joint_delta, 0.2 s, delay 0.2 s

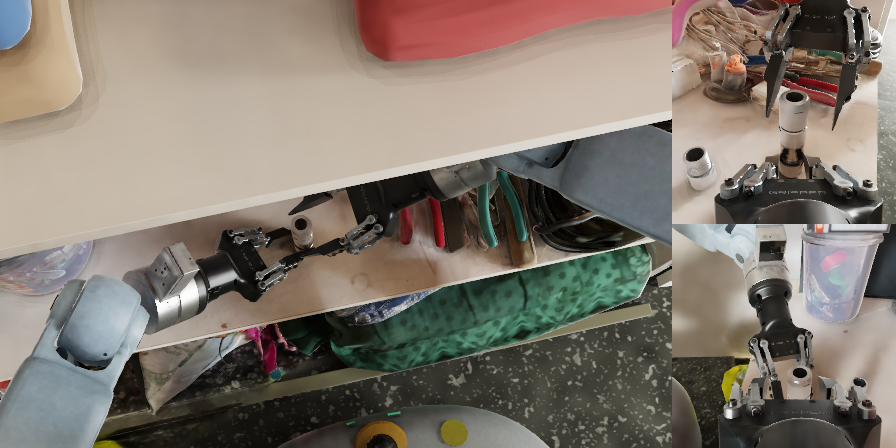R joints -17 48 -41 85 32 1 -47, 398 40 83, -7 87 -49, 100 8 0, 55. L joints 51 -49 6 -92 -16 9 40, 405 40 17, 28 -79 -55, -94 -33 1, 27. Camera 136 55 1003, 28 -6 -96, -22 -98 0

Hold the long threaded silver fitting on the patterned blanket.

R551572501376471567346491 L500500500500500500500473
